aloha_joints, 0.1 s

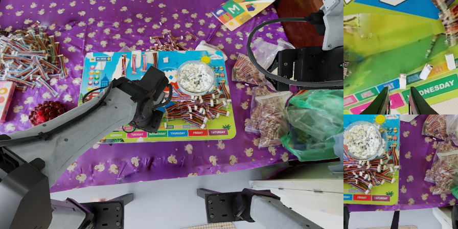R joints -13 78 99 -84 -7 -12, 278 -274 301, 46 2 -89, 1 -100 -1, 98. L joints -35 102 65 -49 0 -12, 267 45 33, 6 -5 -100, -38 -92 2, 21. Camera 91 -6 612, 33 -5 -94, -6 -100 3
[-0.602, 1.775, 1.141, -0.861, 0.006, -0.209, 0.21, -0.230, 1.361, 1.729, -1.470, -0.122, -0.211, 1.00]

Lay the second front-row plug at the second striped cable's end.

[-0.615, 1.793, 1.122, -0.809, -0.009, -0.228, 0.22, -0.230, 1.361, 1.729, -1.470, -0.122, -0.211, 1.00]
